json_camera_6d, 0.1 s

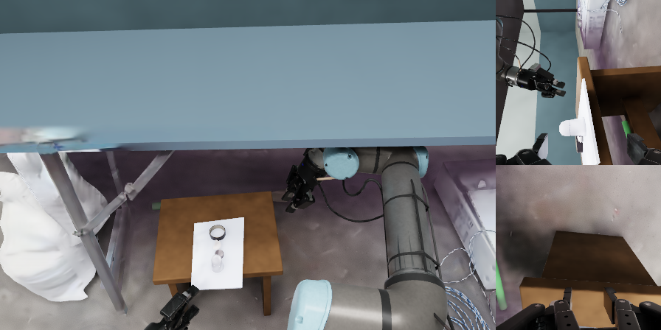R 115 109 1157, -42 71 57, 18 68 -71, 40. L -125 324 996, 59 -51 63, -8 74 67, 88. Camera 1233, -3 -72 -70
{"right": {"position": [0.115, 0.109, 1.157], "rotation": [0.890, 0.194, 0.413, 0.182, 0.679, -0.711], "gripper": 0.040}, "left": {"position": [-0.125, 0.324, 0.996], "rotation": [0.806, 0.441, -0.396, -0.076, 0.739, 0.669], "gripper": 0.088}}

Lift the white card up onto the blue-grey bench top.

{"right": {"position": [0.115, 0.109, 1.156], "rotation": [0.890, 0.194, 0.414, 0.183, 0.679, -0.711], "gripper": 0.039}, "left": {"position": [-0.117, 0.325, 1.000], "rotation": [0.807, 0.423, -0.412, -0.035, 0.731, 0.681], "gripper": 0.088}}
